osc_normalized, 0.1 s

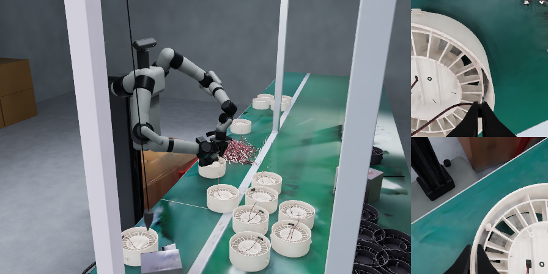R 297 -33 66, -58 42 -70, 59 81 0, 5. L 372 66 88, 0 0 -100, 60 80 0, 3. Camera 892 -1665 845, -31 89 -34, 94 33 0

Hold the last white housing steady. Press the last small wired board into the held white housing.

[0.000, 0.000, 0.000, 0.000, 0.000, 0.000, 1.00, 0.003, -0.014, -0.027, -0.004, -0.006, -0.014, 1.00]
